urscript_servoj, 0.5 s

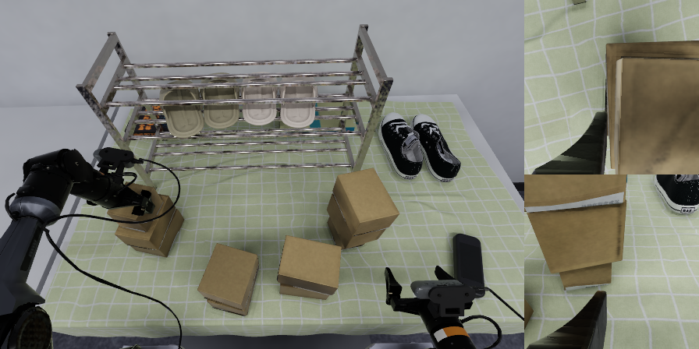R joints 2 1 3 -3 25 3, 172 -300 124, 91 1 -42, 2 -100 2, 100. L joints 9 84 -70 -8 66 26, 318 331 182, 24 -7 -97, -24 -97 1, 88. Camera -5 7 749, 58 3 -82, 0 -100 -3
servoj([0.0358, 0.0102, 0.0438, -0.0520, 0.4382, 0.0509]) # right
rq_move(0) # right
servoj([0.1604, 1.4700, -1.2203, -0.1424, 1.1497, 0.4615]) # left
rq_move(31) # left

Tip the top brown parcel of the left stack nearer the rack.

servoj([0.1481, 1.4667, -1.2022, -0.1267, 1.1274, 0.4456]) # left
rq_move(32) # left
